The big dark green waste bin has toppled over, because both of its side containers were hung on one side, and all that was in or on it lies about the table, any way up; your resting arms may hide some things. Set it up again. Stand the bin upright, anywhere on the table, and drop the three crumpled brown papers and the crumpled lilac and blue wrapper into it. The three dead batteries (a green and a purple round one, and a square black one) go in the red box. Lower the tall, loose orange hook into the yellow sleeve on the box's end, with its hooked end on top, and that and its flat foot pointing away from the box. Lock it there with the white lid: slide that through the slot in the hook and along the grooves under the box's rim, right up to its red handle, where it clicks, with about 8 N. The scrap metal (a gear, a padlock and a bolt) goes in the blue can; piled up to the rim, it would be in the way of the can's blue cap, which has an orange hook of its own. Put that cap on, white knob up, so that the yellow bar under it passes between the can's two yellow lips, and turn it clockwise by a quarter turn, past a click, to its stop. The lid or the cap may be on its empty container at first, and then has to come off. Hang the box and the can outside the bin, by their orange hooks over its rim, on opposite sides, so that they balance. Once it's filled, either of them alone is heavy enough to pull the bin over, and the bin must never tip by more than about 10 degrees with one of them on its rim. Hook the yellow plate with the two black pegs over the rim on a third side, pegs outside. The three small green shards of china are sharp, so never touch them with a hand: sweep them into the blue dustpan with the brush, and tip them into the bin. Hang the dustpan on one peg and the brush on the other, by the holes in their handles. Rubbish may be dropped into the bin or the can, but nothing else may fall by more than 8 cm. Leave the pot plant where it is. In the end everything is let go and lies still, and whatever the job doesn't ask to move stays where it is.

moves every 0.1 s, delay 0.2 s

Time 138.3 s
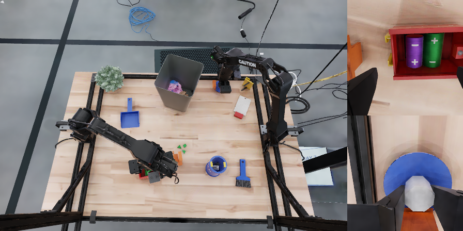C566 R567752403502600501500501400026 L479733291500600504403501477079

R501456499
R501444498502500501490
R501445498503500502490
R500446499503500502490
R501446498503500502490
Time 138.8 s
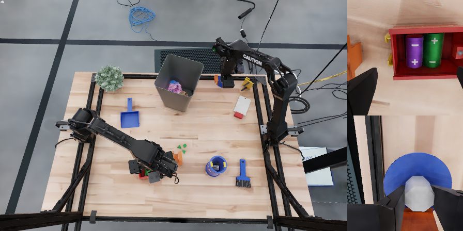C566 R567735403501600502500502400026 L479733291500600504403501477079

R501445498503500502490
R501445499503500503490
R501467499
R500490499
hold
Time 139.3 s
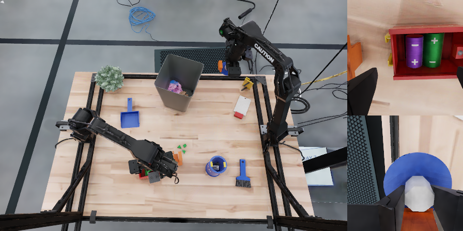C566 R567709403497600508500508400026 L479733291500600504403501477079

hold
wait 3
L499477500499500498500
L499454500498500495500
L505450497495498493500
L513460494492496492500
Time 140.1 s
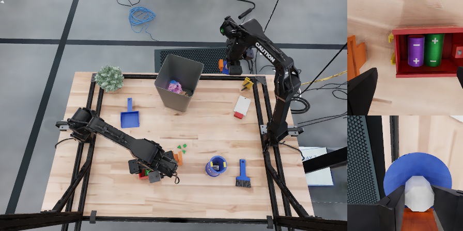C566 R567708403497600508500508400026 L479728291502600503403503477079

L523484490489493492500
L530502488486492494500
L522508491490494496500
L523507492490494496500
L529507490488493495500
